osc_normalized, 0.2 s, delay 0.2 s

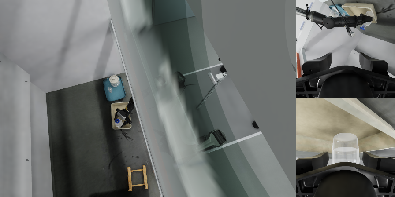R 628 -66 50, 75 37 -54, -44 90 1, 77. L 428 148 248, 48 -86 -20, 72 51 -47, 66. Camera 522 328 1325, -13 -37 -92, -94 33 0

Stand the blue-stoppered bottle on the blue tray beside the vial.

[0.003, 0.000, 0.001, -0.017, -0.002, 0.000, -0.58, 0.000, 0.000, 0.000, 0.000, 0.000, 0.000, -0.53]
